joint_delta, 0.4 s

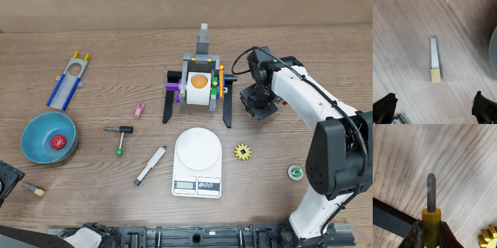R joints 12 114 84 -58 -1 74, 369 -181 73, 4 2 -100, -89 -45 -4, 12. L joints 60 82 59 -52 0 0, 146 505 133, 13 22 -97, 87 -50 0, 63. Camera 65 26 792, 35 0 -94, -3 -100 -1

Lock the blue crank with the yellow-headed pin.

R433489589427204596488 L500500500500500500501
